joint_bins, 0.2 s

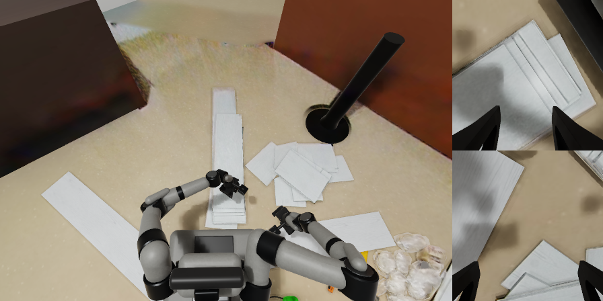R joints -28 123 -60 -138 -32 -17 -29, 214 -345 267, 9 8 -99, 79 60 12, 78. L joints -46 17 -63 -97 -14 28 -82, 365 -103 245, -33 -25 -91, -80 59 13, 41. Camera 34 -36 1331, 49 -3 -87, -2 -100 2

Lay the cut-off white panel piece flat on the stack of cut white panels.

113 128 95 129 120 140 135 222 136 113 129 138 130 146 134 96
